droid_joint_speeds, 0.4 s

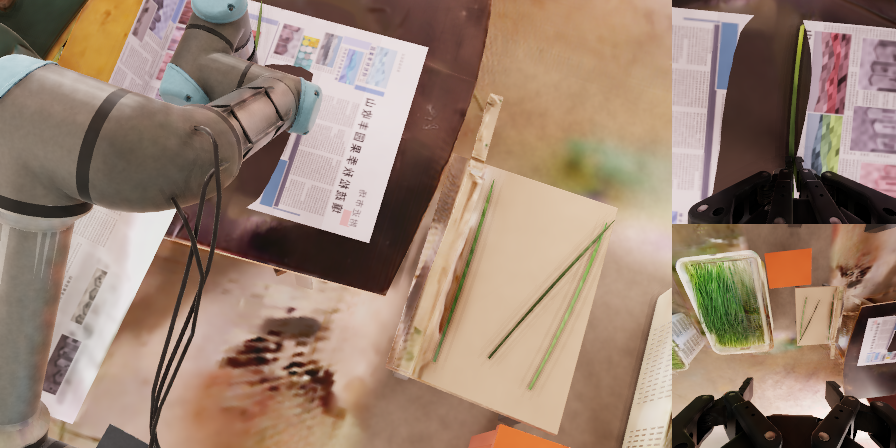R joints 46 -126 111 -95 -69 -42, 380 -329 598, 47 4 -88, -2 100 3, 88. L joints 97 -36 90 -144 -90 -8, 654 489 27, 0 0 -100, -26 97 0, 6. Camera 163 53 1363, 25 13 -96, 46 -89 0

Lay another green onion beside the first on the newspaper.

[0.00, 0.00, 0.00, 0.00, 0.00, 0.00, 0.00, 0.00, -0.13, 0.02, 0.11, 0.00, 0.00, 0.75]
